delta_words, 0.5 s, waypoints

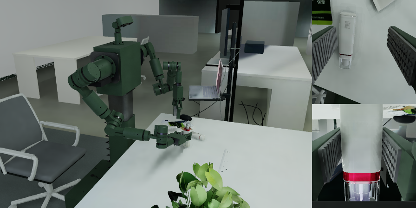R 194 816 1693, 49 21 85, -87 1 50, 38. L 142 782 1906, -3 100 -8, 27 -7 -96, 56. Camera 903, 0 34 94, 100 0 0

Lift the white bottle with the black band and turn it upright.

R down 2 near 1 tipaway 0 open 25 L left 11 down 9 away 17 tipaway 5 cw 5 tipright 7 close 1
